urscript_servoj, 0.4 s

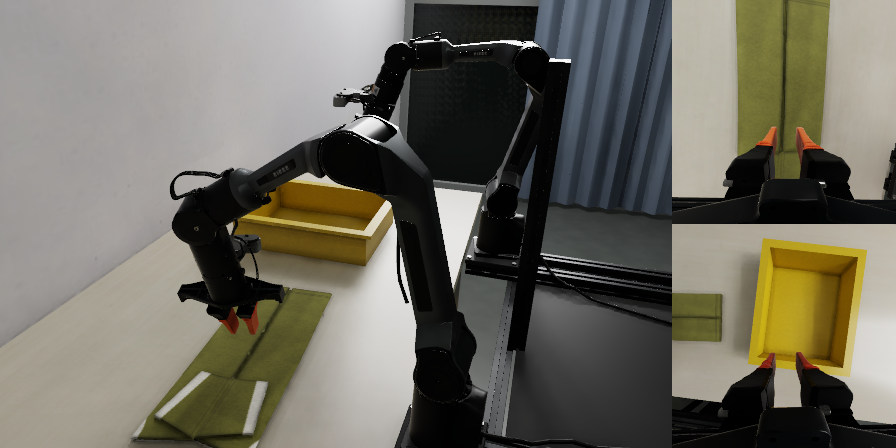R joints -1 80 -67 2 65 0, 302 -252 223, 34 7 -94, 17 -98 -1, 29. L joints -1 109 -70 -22 63 91, 330 230 78, -7 -31 -95, -98 -14 12, 26. Camera -83 925 596, 32 -86 -40, -94 -35 1
servoj([-0.0193, 1.4009, -1.1756, 0.0395, 1.1327, 0.0011]) # right
rq_move(181) # right
servoj([-0.0197, 1.9030, -1.2245, -0.3787, 1.1046, 1.5912]) # left
rq_move(188) # left

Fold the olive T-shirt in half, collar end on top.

rq_move(182) # right
servoj([0.0294, 1.7921, -1.3039, -0.3305, 1.1485, 1.3783]) # left
rq_move(183) # left
